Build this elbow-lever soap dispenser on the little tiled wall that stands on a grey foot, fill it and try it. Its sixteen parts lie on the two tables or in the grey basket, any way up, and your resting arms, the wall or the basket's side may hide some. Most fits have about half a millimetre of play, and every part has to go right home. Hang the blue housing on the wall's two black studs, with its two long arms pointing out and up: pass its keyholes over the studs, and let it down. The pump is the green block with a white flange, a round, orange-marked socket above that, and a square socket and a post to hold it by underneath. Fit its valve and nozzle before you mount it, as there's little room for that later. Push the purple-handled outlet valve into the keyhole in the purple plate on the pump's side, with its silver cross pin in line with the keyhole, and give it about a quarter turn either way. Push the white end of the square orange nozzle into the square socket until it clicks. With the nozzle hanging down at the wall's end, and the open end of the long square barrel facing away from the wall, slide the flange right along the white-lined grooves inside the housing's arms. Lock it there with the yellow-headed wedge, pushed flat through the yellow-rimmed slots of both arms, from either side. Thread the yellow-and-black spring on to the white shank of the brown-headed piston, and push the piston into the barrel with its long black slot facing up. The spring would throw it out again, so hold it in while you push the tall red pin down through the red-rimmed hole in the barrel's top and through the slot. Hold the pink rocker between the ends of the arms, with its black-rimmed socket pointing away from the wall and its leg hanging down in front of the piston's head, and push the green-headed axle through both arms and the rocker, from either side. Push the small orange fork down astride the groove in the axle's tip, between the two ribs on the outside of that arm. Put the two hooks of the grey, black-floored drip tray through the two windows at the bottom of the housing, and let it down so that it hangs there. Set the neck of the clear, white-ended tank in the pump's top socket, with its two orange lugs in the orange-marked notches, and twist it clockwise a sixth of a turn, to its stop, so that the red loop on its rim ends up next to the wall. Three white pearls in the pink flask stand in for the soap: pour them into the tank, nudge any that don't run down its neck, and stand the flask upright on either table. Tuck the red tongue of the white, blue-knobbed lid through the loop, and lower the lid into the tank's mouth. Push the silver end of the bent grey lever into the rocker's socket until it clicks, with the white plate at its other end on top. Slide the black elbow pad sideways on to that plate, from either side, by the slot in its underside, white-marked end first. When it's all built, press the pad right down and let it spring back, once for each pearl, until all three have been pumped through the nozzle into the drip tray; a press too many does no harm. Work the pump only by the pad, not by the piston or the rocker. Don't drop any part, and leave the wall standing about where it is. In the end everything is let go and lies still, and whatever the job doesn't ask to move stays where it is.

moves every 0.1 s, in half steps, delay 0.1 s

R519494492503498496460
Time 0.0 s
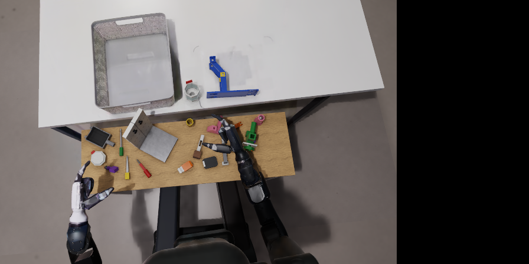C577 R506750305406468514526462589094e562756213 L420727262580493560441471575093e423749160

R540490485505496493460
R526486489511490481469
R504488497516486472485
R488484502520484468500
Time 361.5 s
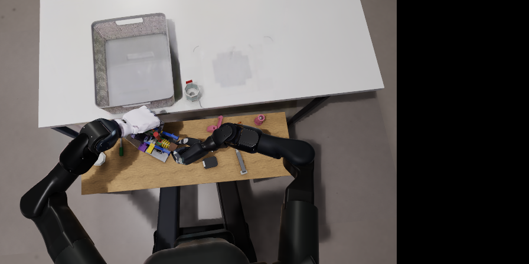C577 R475755289442574534461512409028e571710275 L462726296522595479573499569015e394698243

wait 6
L500508500502498500490
L500514500
L501518496
L500512498
L500512500
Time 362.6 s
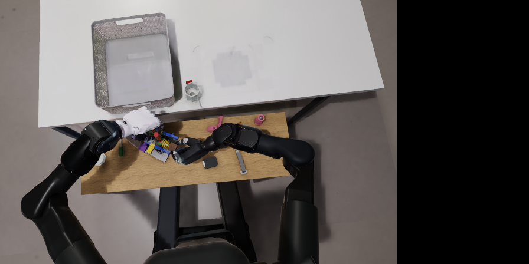C577 R475755289442574534461512409028e570710275 L462729296522596480572498569015e394699242

L500514500
L500512498
L500506498
hold
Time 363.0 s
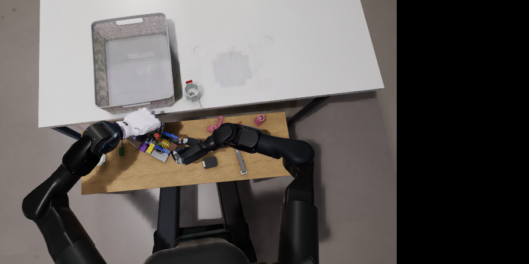C577 R475755289442574534461512409028e570710275 L462730296522596480572498569015e394700242

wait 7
L500502500
L502502500502500500490
L500508500
L500512500
L500514498
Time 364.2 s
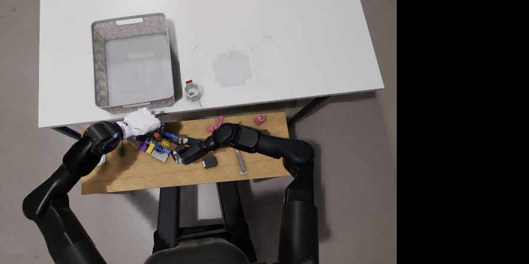C577 R475755289442574534461512409028e570710275 L462731296522596481572498569015e394701241

L500514498
L500510500
L500506500
hold
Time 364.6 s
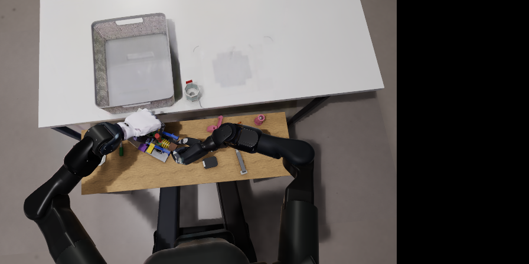C577 R475755289442574534461512409028e570710275 L462733296522596481572498569015e394702241

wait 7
L500504500
L500510498
L500512498
L500514500
L500512500
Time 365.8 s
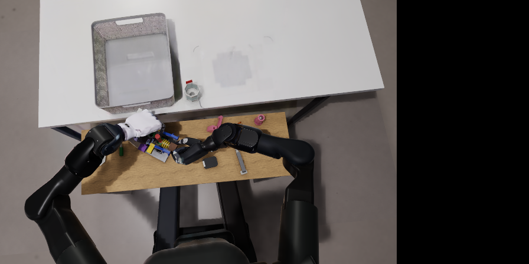C577 R475755289442574534461512409028e570710275 L462735296521596481572498569015e394703241

L500512500
L500510500
L500508500
L500504500
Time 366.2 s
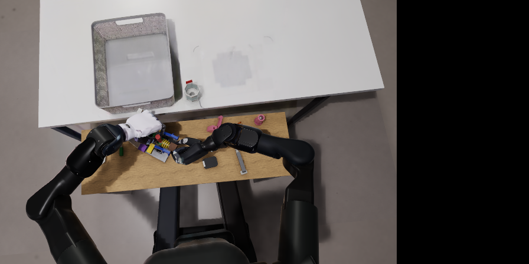C577 R475755289442574534461512409028e570710275 L462737296521596481572498569015e394704240

hold
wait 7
L500502500500500500521
L500502500500500500521
L500502498500500500512
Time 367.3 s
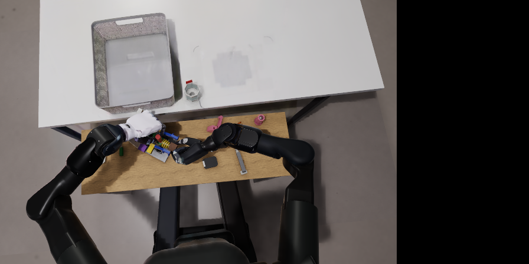C577 R475755289442574534461512409028e570710275 L462737296522596481572498569023e394704240

L498500498500500500505
L498498500
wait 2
L500484500
L500472500
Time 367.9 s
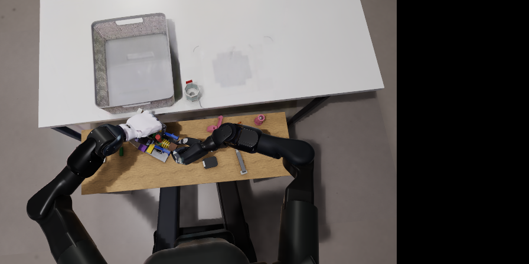C577 R475755289442574534461512409028e570710275 L462738296522596481572498569025e394704240

L498452500
L497438504
L497454506
L497478504
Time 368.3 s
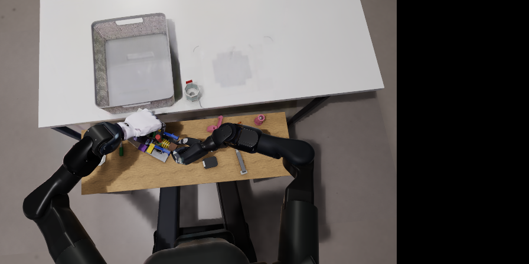C577 R475755289442574534461512409028e570710275 L462729296522596481573497569025e394701242

L496496499
hold
hold
hold
hold
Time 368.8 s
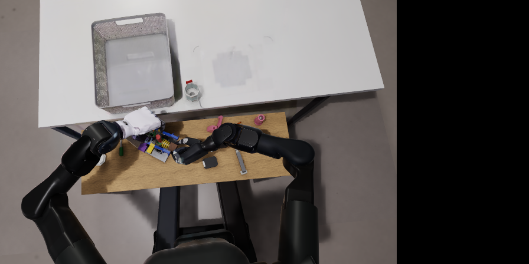C577 R475755289442574534461512409028e570710275 L462728296522596481573497569025e394699242

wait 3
R504500499
R506500497
R510502497
R512504498498502498490
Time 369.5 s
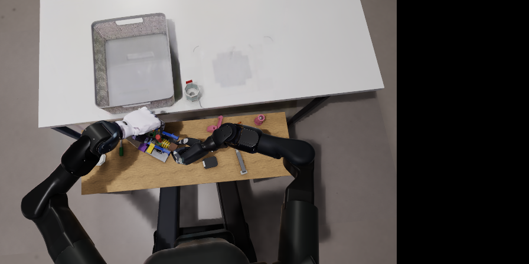C577 R475755289443574534462512409028e571710275 L462728296522596481572497569025e393699242

R510504499
R506502501
R504502501
hold
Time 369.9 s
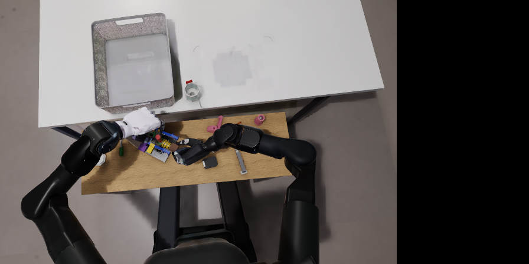C577 R476755289443575534461512409028e572710275 L462728296522596481572498569025e393699242

hold
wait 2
R502502500500500500521
R502502500500500500521
R500502500500500500514
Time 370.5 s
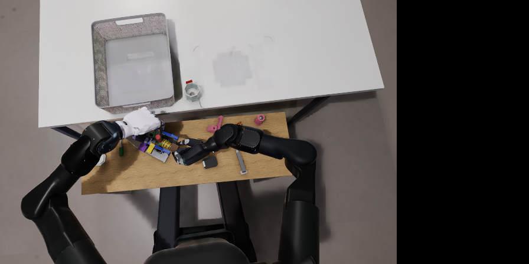C577 R476755288443575534461512409031e572710274 L462728296522596481572498569025e393699242

R500500500500500500505
hold
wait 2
R511496495
R522492489
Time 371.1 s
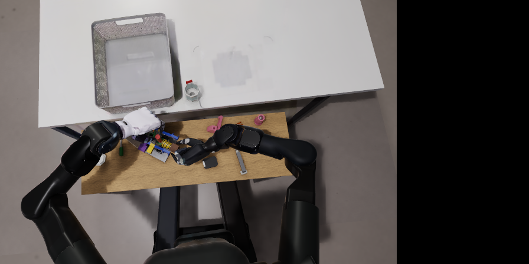C577 R476754288443575534461512409037e573710274 L462728296522596481572498569025e393699242

R521494493
R523496497
R521494495
R519494492
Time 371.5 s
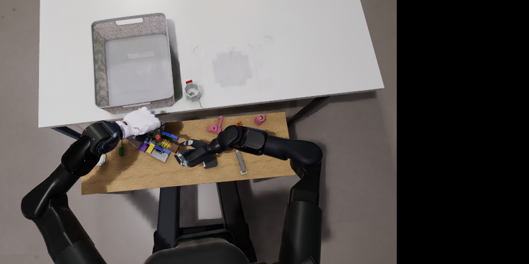C577 R480753286443574534461512409037e576709274 L462728296522596481572498569025e393699242

R519494494
R517496496
R517496496
R517496496
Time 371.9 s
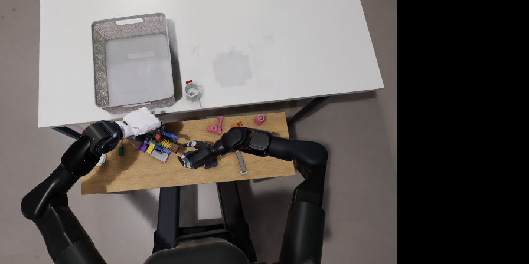C577 R483752285443574534461512409037e579708273 L462728296522596481572498569025e393699242

R512496498
R506498501
hold
hold
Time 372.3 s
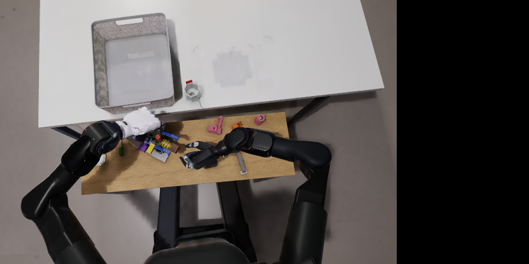C577 R484752285443575534461512409037e582707272 L462728296522596481572498569025e393699242

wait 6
R519492492500502502480 L502474500500500498500
R538484485500502502480 L504446501499500494500
R538486501492514503493 L519448496499500480500
R529490524483528506500 L532466490498498467500
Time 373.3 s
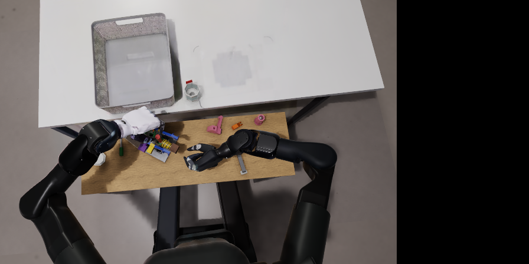C577 R488748284442574534457509410022e585707271 L464721296528594479572494569025e393699241

R520498533479532505500 L530484484497496461500
R518506531477530505500 L525492481493496461500
R516508534479530505500 L519490482495494461500
R516512534479530505500 L514488484495492461500
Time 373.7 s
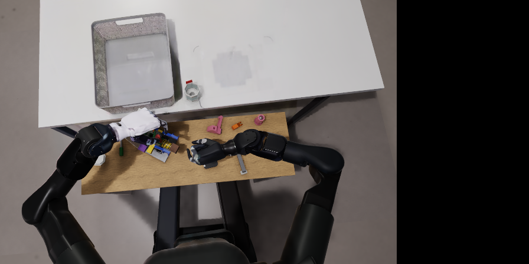C577 R490746290446576536441495420022e589708268 L468718293549584477567480571025e392704238

R518516535477530503500 L506488485495492461500
R519518535477530503500 L498488486495490461500
R523518535477530503500 L488488486497486461500
R526522534475530503500 L482490487497484463500
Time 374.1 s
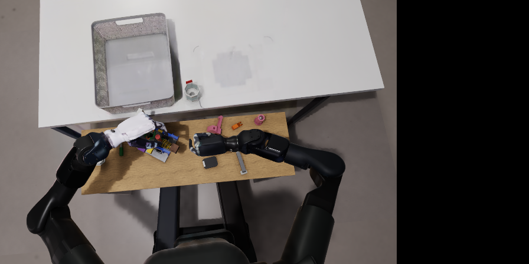C577 R493747298450580535425481436022e591711266 L469715290571567479555466576025e391713231

R528526534476530501500 L472494486495484463500
R528528532476530501500 L463496487497482465500
R530528530476530501500 L453500488496478467500
R532530529476530501500 L448500485496478467500
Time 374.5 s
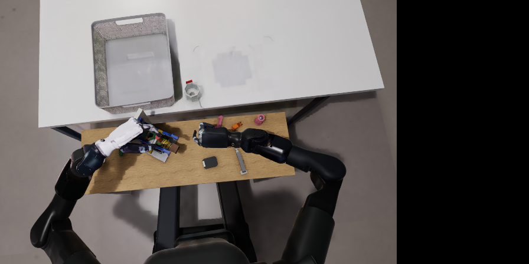C577 R498751306456585530413469461022e592714263 L462712288589544488533455583025e390722218

R533534525476530501500 L440504484496476467500e503546422
R535536523476528499500 L436508481496474469500e507546418
R536538519474528499500e507504491 L433512477494472469500
R537536521476528501500 L431514473496472469500
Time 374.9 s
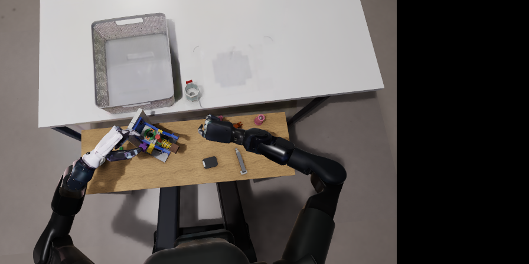C577 R504757311462590522408464486022e594716261 L450712285597524503509453588025e389729204

R524520515488518500500 L454514482496482481500
R525522511486516498500 L454516480496482485500
R529528510480520499500 L443510474498476482500
R525524509486518500500 L449512477498478484500e522526438
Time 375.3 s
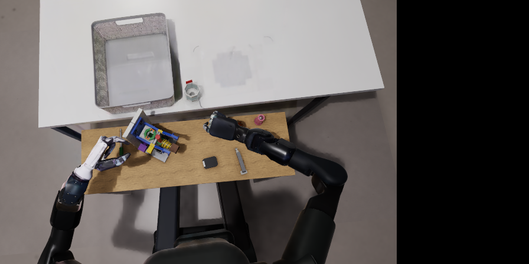C577 R510761314464592516407463503022e594717260 L440713281598511517490454588025e391733192

R525528505484516498500 L447520471496480487500e527526437
R529530506480520499500 L444516466496478483500
R527526506484518500500 L446520466496478485500
R526530501484516500500 L444520464498476488500
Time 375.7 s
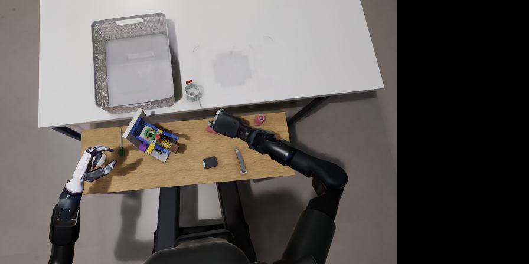C577 R514765315466594510408465517022e595718258 L431716276596504528476458587025e394736181

R526534503482516500500 L443518460498476486500
R524532505484516498500 L443518458496476487500e539520435
R514520502490510499500 L465514473497484492500e540522459
R502514502 L473512476499486494500
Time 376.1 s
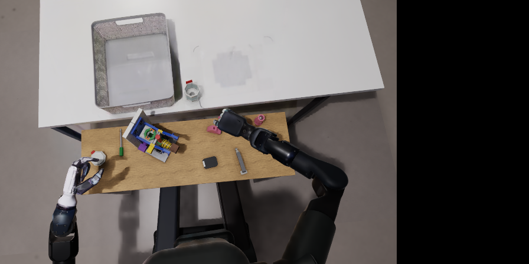C577 R519771316468595502410468530022e595719257 L419719268590496543459462583025e398738169

R497514506 L475512476499488494500
R495514505 L473512474497488496500
R494510503 L477508479499488496500e530512474
R494508503 L480504483501490496500e533518482
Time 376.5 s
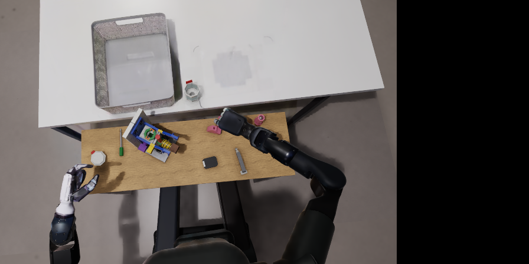C577 R520773318467595502411468532022e594720257 L416720265588495548453464581025e401739164

R496508501 L486504486501492496500
R496506501 L487506488498494498500
R496506501 L487506488498494498500
R496506501 L487506490498494498500e525512491
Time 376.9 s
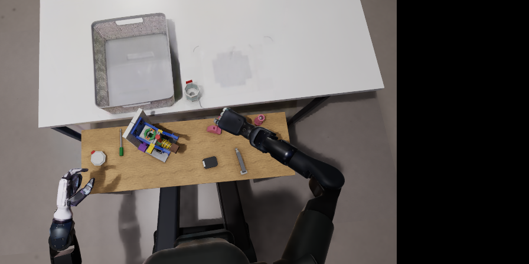C577 R519774318467594502411468532022e593720257 L412721262585493552449465579025e406741161

R494506503 L487504490500494498500e529516494
R496504501 L493502493
R496502499 L499504496
hold
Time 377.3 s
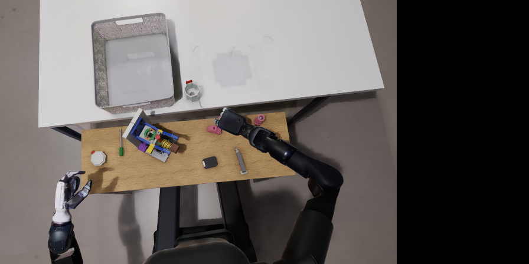C577 R519775318467594502411468532022e593721257 L411721261584492554447466577025e408742160

R496500499
R496500499
hold
hold
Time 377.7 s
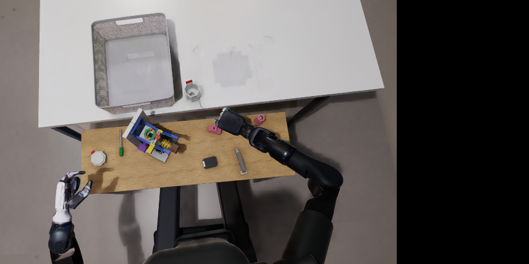C577 R519775318467594502411468532022e592721257 L411722261584492554446466577025e408742160

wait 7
R497510506
R497520510502502500500
R495522509
R491518507
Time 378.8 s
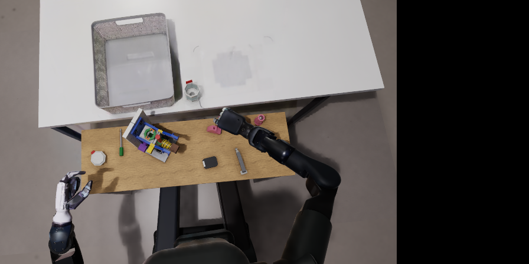C577 R519777320467594504411468532022e591722258 L411722261583492554446466577025e409742160

R493512505
R494510503
R496512503
R495514505500502500500
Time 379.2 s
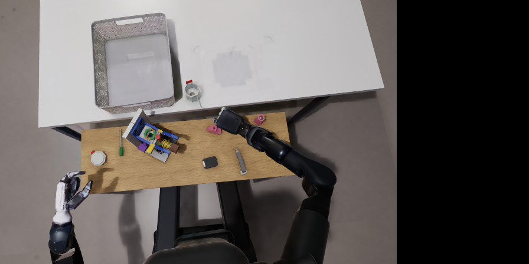C577 R518780321467594504411468532022e589723258 L411722261584492554446466577026e409742160

R495512505
R494506503
hold
hold
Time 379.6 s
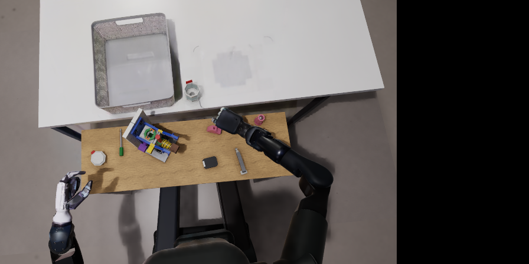C577 R518782321467594504411468533022e587724258 L411722261584492554446466577026e409742160

hold
hold
R500498500500500500480
R500498500500500500480
hold
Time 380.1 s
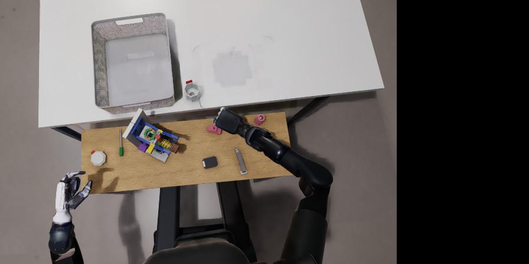C577 R518782321467594504411468533008e587724258 L411722261584492554446466577026e409742160

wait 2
R500476502
R500454502
R498456502486508502498
R500472500473514502498
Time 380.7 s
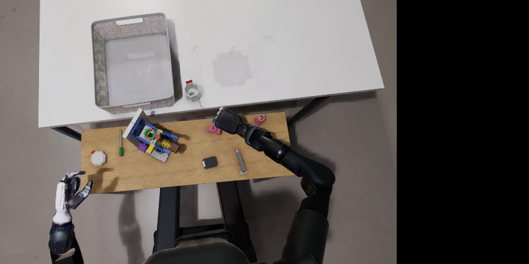C577 R517777321467594500412469537008e588723259 L411722261584492554446466577026e409742160

R495492491467514502498
R490500487467512504498
R486502482467510504498
R483502478465510503498
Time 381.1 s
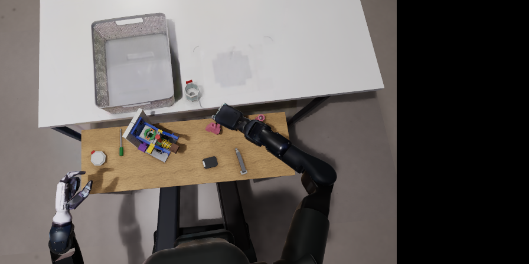C577 R516777318464591481417479552008e588721261 L411722261584492554446466577026e409742160

R481500473465508503498
R480498471465506503498
R478496467463506503498
R476492467463506503498
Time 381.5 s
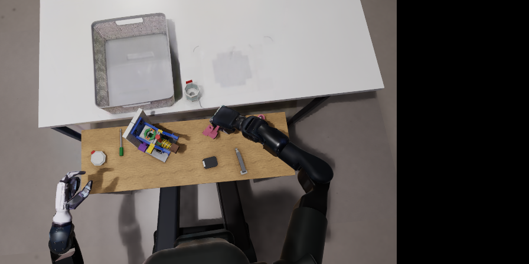C577 R514777312461583459421493561008e585720263 L411722261584492554446466577026e409742160

R477488465465504503498e486488516
R477486465465504503498e486488516
R478478467465504503498
R476476467465502503498
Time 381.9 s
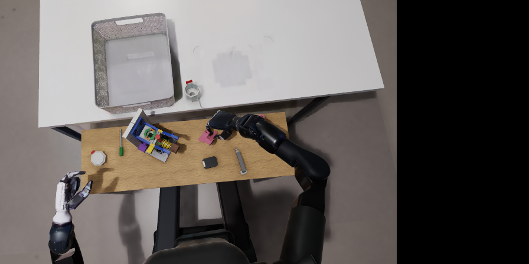C577 R510775303457568440424508564008e582719265 L411722261584492554446466577026e409742160

R475474460465500503498
R473470458465500505498
R473464458465498505498
R473462458463498505498
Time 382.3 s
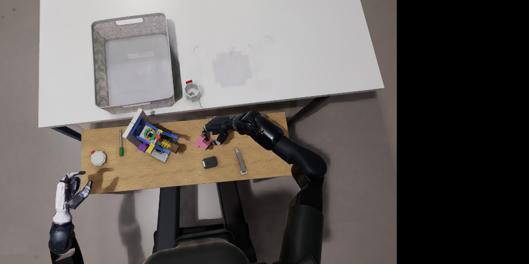C577 R505769294456549425423522560008e580718267 L411722261584492554446466577026e409742160

R473456460463498507498
R475452460465496507498
R475448462465494507498
R475444462465494507498
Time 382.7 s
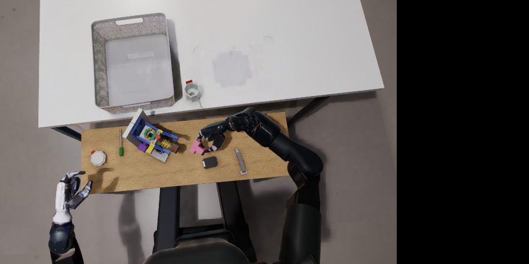C577 R501759286456525414421534551008e577717269 L411722261584492554446466577026e409742160

R474438466466494510498
R476436467466494510498
R473442476469494508498
R468450482473492508498e473472523
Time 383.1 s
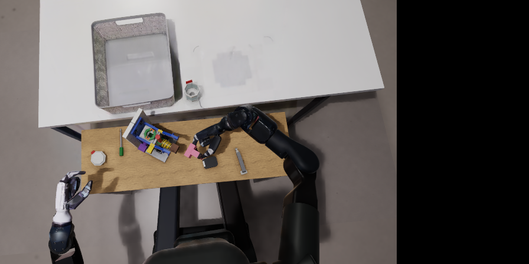C577 R497747279458501409417540539008e573715271 L411722261584492554446466577026e409742160

R471472494485496506498e477470523
R478486513
R482492516
R483500508
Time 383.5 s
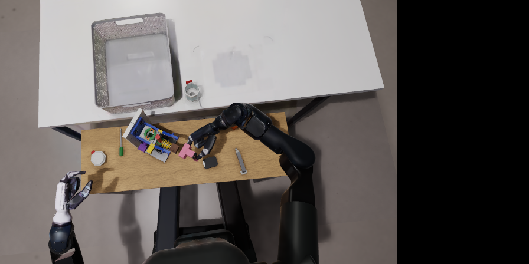C577 R493744279459494409416541535008e569712274 L411722261584492554446466577026e409742160

R481502504
R486502502e484482512
R492500501e492482511
R495490509
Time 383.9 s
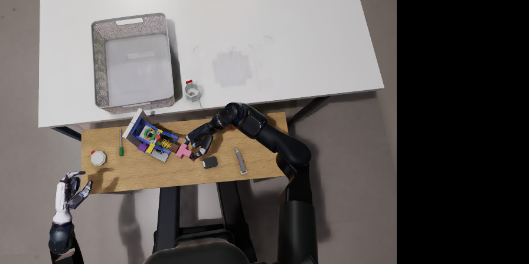C577 R491746279460493409416542534008e567711275 L411722261584492554446466577026e409742160

R497490508
R500496502
hold
hold
hold
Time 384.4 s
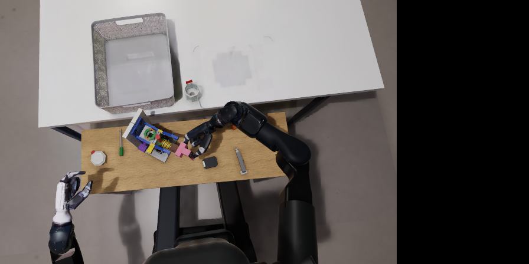C577 R490745280460493409415541534008e567710275 L411722261584492554446466577026e409742160

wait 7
R496498499504508499498
R494496501508518497498
R496498499506514497498
R500506500503510496498
